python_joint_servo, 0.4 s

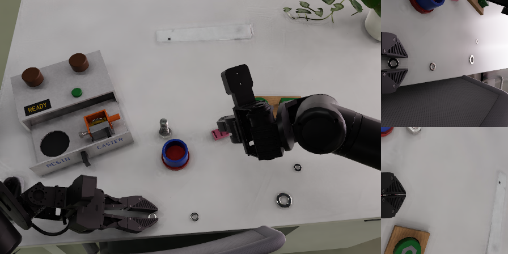R joints -62 -42 76 -101 -108 34 -53, 535 -85 46, 52 16 -84, 29 -96 0, 1. L joints -30 69 -62 -105 33 -3 -46, 324 114 19, 0 -82 -57, -100 1 -1, 18. Camera 147 37 767, 47 -4 -88, -8 -100 0
right.servo_j([-1.083, -0.728, 1.331, -1.761, -1.879, 0.598, -0.921])
right.gripper.move(0.001)
left.servo_j([-0.516, 1.200, -1.080, -1.829, 0.574, -0.045, -0.796])
left.gripper.move(0.018)

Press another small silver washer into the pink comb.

right.servo_j([-1.074, -0.727, 1.336, -1.755, -1.868, 0.591, -0.913])
right.gripper.move(0.000)
left.servo_j([-0.516, 1.201, -1.082, -1.830, 0.570, -0.041, -0.792])
left.gripper.move(0.000)
